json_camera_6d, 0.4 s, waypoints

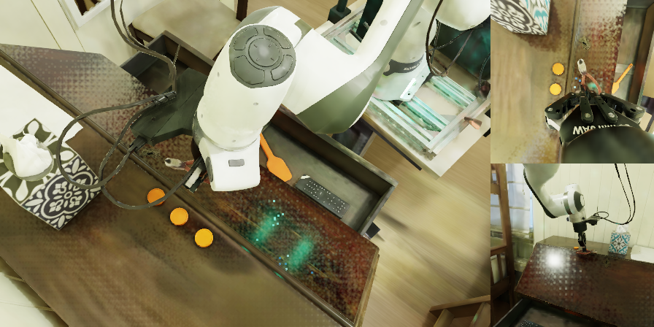R -81 20 671, -29 38 88, 51 -72 48, 6. Camera 885, 0 -44 -90
{"arm": {"position": [-0.081, 0.020, 0.671], "rotation": [-0.808, -0.589, -0.018, 0.511, -0.716, 0.475], "gripper": 0.006}}

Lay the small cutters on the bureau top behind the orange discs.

{"arm": {"position": [-0.122, 0.121, 0.571], "rotation": [-0.880, -0.458, -0.129, 0.343, -0.799, 0.494], "gripper": 0.000}}
